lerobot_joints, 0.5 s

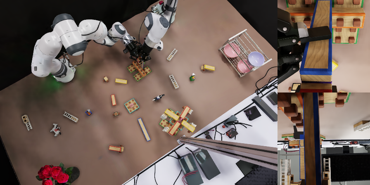R joints 57 41 31 -113 -103 93 -34, 288 63 147, 96 9 -26, -9 100 1, 17. L joints -66 -1 7 -141 -47 161 -111, 292 39 217, 2 -50 -86, 100 8 -2, 31. Camera 724 -233 1329, -19 12 -97, 53 85 0
{"right_j1.pos": 56.7, "right_j2.pos": 40.8, "right_j3.pos": 30.9, "right_j4.pos": -112.9, "right_j5.pos": -103.2, "right_j6.pos": 92.9, "right_j7.pos": -33.9, "right_grip.pos": 19, "left_j1.pos": -66.3, "left_j2.pos": -1.5, "left_j3.pos": 6.7, "left_j4.pos": -141.2, "left_j5.pos": -47.2, "left_j6.pos": 160.5, "left_j7.pos": -111.1, "left_grip.pos": 36}

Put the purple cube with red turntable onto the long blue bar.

{"right_j1.pos": 56.7, "right_j2.pos": 40.9, "right_j3.pos": 31.0, "right_j4.pos": -112.6, "right_j5.pos": -102.3, "right_j6.pos": 92.8, "right_j7.pos": -34.7, "right_grip.pos": 0, "left_j1.pos": -66.7, "left_j2.pos": -0.4, "left_j3.pos": 6.6, "left_j4.pos": -140.1, "left_j5.pos": -47.6, "left_j6.pos": 160.9, "left_j7.pos": -111.4, "left_grip.pos": 0}
